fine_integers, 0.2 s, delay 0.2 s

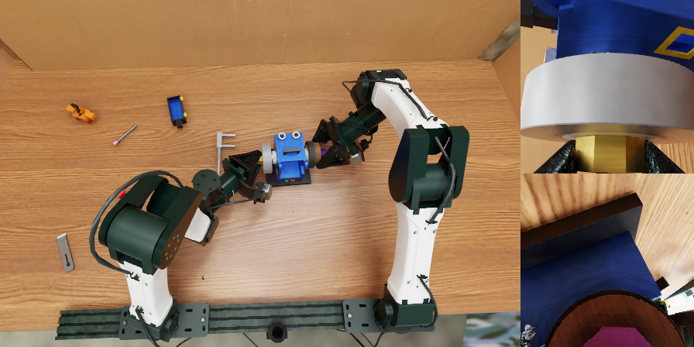R 388 -125 85, -30 69 -66, -92 -4 38, 75. L 378 35 87, 72 -68 -17, -26 -4 -96, 29. Camera 62 39 785, 37 -2 -93, -3 -100 1
38755,-12455,8488,-17660,19811,11410,7505,37821,3451,8665,-10543,18697,-17339,2894

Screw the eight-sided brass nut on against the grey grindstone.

38767,-12547,8968,-17753,19691,11205,7544,37889,3457,8666,-10665,18518,-17102,0
